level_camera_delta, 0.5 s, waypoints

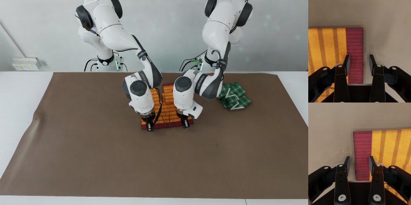R -10 864 460, 14 99 2, -7 -1 100, 40. L 169 863 480, 14 99 2, 17 0 -98, 41. Camera 879, 0 81 59, 100 -1 0

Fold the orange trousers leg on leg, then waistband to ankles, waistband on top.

R500503500500500500501 L500506499500500500499
